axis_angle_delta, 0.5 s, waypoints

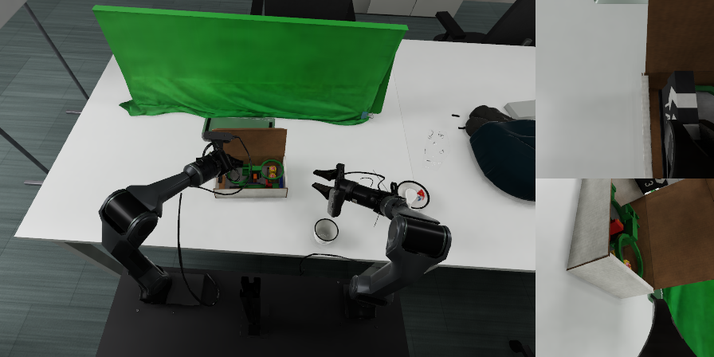R 324 -162 153, 49 81 -32, 50 5 87, 40. L 378 157 135, 56 15 -81, 9 -99 -12, 14. Camera -167 -20 934, 52 2 -85, 7 -100 2

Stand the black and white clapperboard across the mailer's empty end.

right rotation: -0.44 0.11 -0.89 0.2; gripper: 4.0
left position: 0.1 0.7 -3.0; rotation: -0.41 -0.58 0.71 0.3; gripper: 0.0
